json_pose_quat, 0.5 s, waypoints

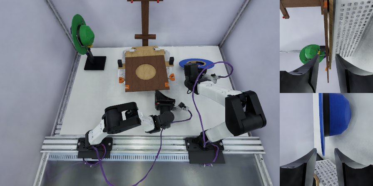R 417 -282 125, 72 -52 -46, -56 -4 -83, 34. L 260 -57 127, 100 -4 0, 0 2 -100, 32. Camera -117 18 842, 47 4 -88, 0 -100 -4
{"right": {"position": [0.417, -0.282, 0.125], "rotation": [0.147, -0.519, 0.679, -0.499], "gripper": 0.034}, "left": {"position": [0.260, -0.057, 0.127], "rotation": [0.495, -0.485, 0.516, -0.503], "gripper": 0.032}}

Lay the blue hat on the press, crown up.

{"right": {"position": [0.443, -0.296, 0.116], "rotation": [0.159, -0.520, 0.676, -0.498]}, "left": {"position": [0.293, -0.060, 0.128], "rotation": [0.489, -0.487, 0.518, -0.506]}}
